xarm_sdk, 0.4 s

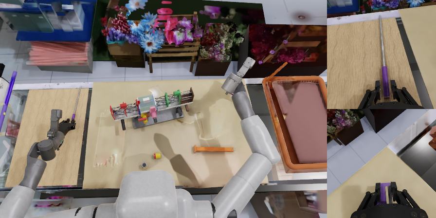R 636 -455 90, 46 -41 -79, -63 -77 3, 20. L 470 451 31, 78 -6 -62, -8 -100 -1, 21. Camera 41 -40 1125, 40 -1 -92, -3 -100 -1
right.set_servo_cartesian([636.0, -455.3, 89.8, 178.0, -37.9, -37.9])
right.set_gripper_position(235)
left.set_servo_cartesian([470.4, 451.0, 31.2, -179.1, -51.4, -5.3])
left.set_gripper_position(243)

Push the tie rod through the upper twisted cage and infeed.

right.set_servo_cartesian([635.9, -455.5, 89.7, 177.9, -37.9, -37.9])
right.set_gripper_position(0)
left.set_servo_cartesian([472.7, 449.8, 24.9, -179.2, -51.2, -5.2])
left.set_gripper_position(225)
